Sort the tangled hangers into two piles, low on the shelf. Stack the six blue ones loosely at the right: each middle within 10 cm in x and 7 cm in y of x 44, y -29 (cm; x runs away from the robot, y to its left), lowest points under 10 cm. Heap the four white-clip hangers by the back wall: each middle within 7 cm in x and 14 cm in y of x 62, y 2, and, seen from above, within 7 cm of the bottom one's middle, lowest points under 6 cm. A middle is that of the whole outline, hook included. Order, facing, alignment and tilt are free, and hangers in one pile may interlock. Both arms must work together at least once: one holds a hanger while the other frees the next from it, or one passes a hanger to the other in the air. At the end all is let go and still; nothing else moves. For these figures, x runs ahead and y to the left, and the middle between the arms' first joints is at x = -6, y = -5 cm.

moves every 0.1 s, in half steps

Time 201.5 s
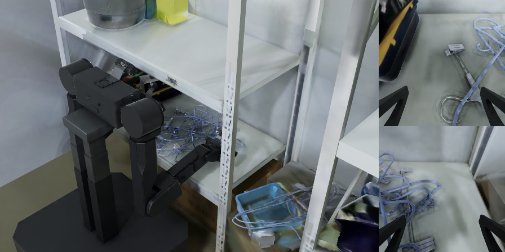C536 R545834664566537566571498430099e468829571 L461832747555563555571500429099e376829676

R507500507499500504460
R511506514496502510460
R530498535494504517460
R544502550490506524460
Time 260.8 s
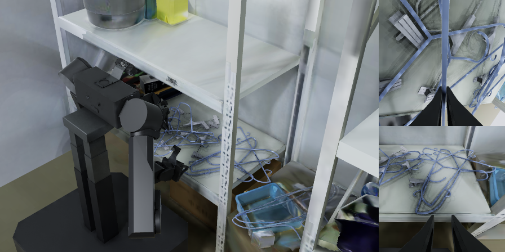C536 R498826624564541565572500430023e473797520 L477837701547587486582451471006e389816711

L554512463496518504496
L554512466496518504496
L558514465497520506495
L567512459497522506496e572480510
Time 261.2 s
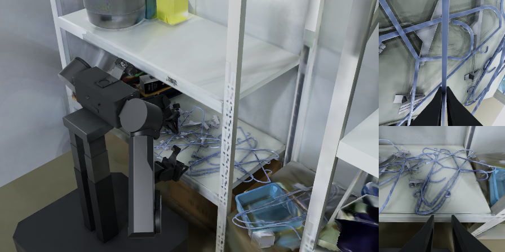C536 R498826624564541565572500430023e473797520 L489837694543587478578452460006e401814712

L544510470496514504496e548484512
L540512483500512506496
L550514468497518506496
L565512461497520506496
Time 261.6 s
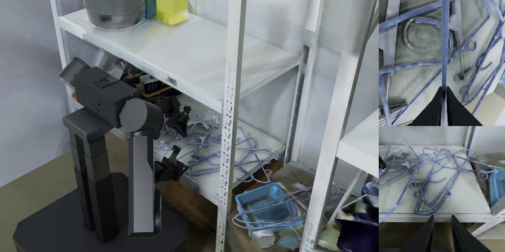C536 R498826624564541565572500430023e473797520 L498837689540588474573452450006e411811714

L544506468496512504496
L538512473497512506496
L547516468497516506496
L564514465497516506496e571468495
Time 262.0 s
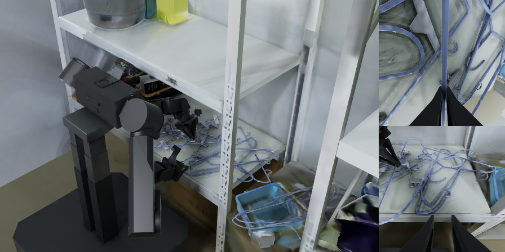C536 R498826624564541565572500430023e473797520 L508837683536588468567452443006e421808712

L545506466497512503496e552474499
L540510480503510506496
L545518472500514506496
L562516461499516507496
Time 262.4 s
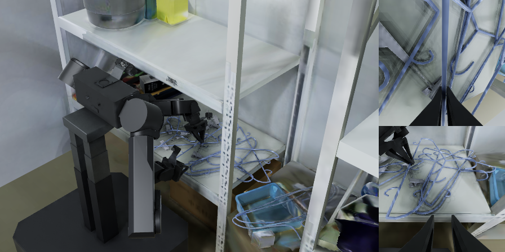C536 R498826624564541565572500430023e473797520 L518837678532588466561453436006e431803711

L544506465496510504496
L535516476497508506496
L531528480497510506496e538476490
L534530483500508508496e544470490
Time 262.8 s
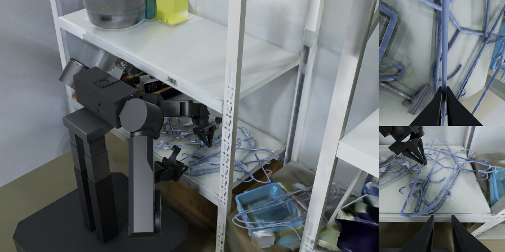C536 R498826624564541565572500430023e473797520 L526839672528588461556452432006e439799708

L528516483503506506496
L518522485500504503496
L507534490
L503536494497500506496
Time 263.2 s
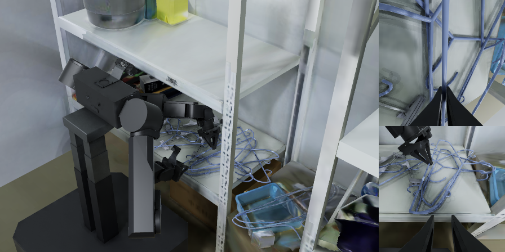C536 R498826624564541565572500430023e473797520 L530841671528588462553453429006e444796706

L501530487497500506496
L503526486497500506496e513494493
L500522486e511492497
L499522499
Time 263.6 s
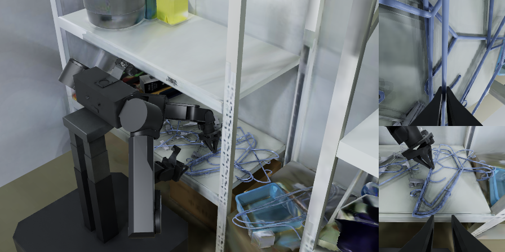C536 R498826624564541565572500430023e473797520 L530845670526588461553453430006e445796706

L501516499
L500520497
L497518494
L496514490
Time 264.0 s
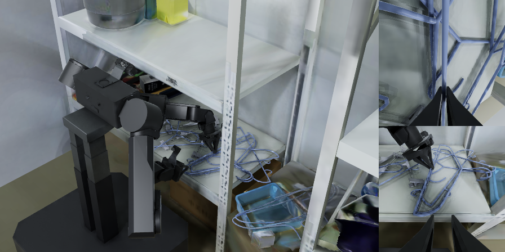C536 R498826624564541565572500430023e473797520 L531846671527588462553453429006e445795706

L497512489
L497512489
L497510489
L497510489
L497508492
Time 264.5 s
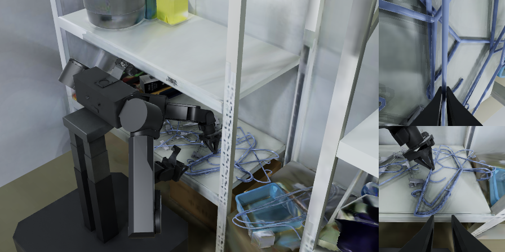C536 R498826624564541565572500430023e473797520 L531846670526588461553453430006e446795705

L497506497
L499504499
hold
hold
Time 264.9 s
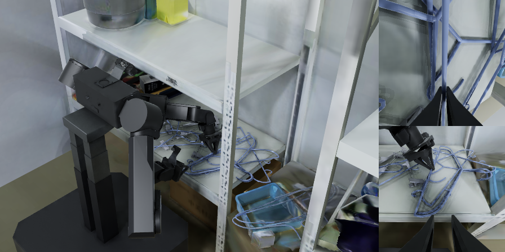C536 R498826624564541565572500430023e473797520 L531847670526588461554453430006e446795705

hold
hold
L499502499500500500520
L499502499500500500520
L499502499500500500515
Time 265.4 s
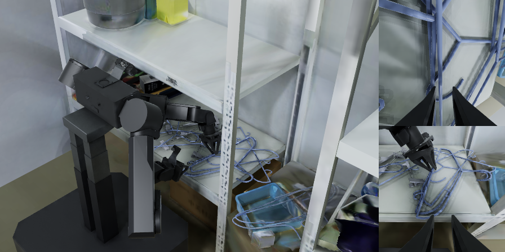C536 R498826624564541565572500430023e473797520 L531847670526588461554453430023e446795705

hold
hold
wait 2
L496490504
L494480508
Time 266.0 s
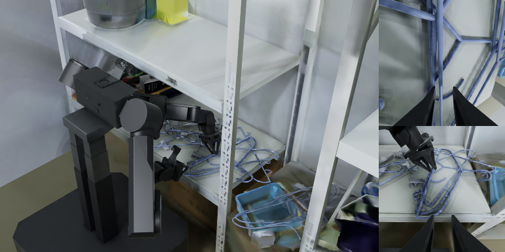C536 R498826624564541565572500430023e473797520 L531846669525588461554453430023e445795706

L486456520
L477434531
L463440548503496494500
L457448554506490494500
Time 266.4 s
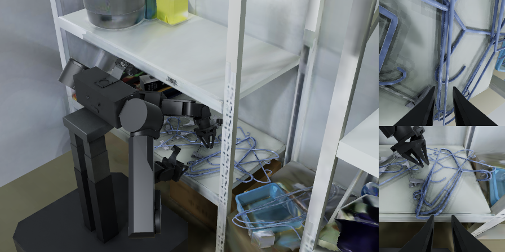C536 R498826624564541565572500430023e473797520 L524840674525589462557455432023e440795711

L460462537503494494500
L457472534503494494500
L446482537504488496500
L436490541503488497500
